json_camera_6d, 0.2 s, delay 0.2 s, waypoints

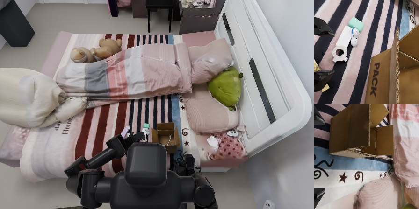R 174 367 1229, -16 -38 91, 98 -13 11, 105. L -130 274 1358, 43 8 90, 38 89 -25, 66. Camera 1360, 1 -55 -83
{"right": {"position": [0.174, 0.367, 1.229], "rotation": [-0.076, -0.916, -0.394, 0.985, -0.130, 0.113], "gripper": 0.105}, "left": {"position": [-0.130, 0.274, 1.358], "rotation": [0.821, -0.450, -0.352, 0.378, 0.890, -0.255], "gripper": 0.066}}

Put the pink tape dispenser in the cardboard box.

{"right": {"position": [0.174, 0.367, 1.229], "rotation": [-0.076, -0.916, -0.394, 0.985, -0.130, 0.113], "gripper": 0.105}, "left": {"position": [-0.131, 0.276, 1.361], "rotation": [0.820, -0.450, -0.354, 0.375, 0.889, -0.263], "gripper": 0.066}}
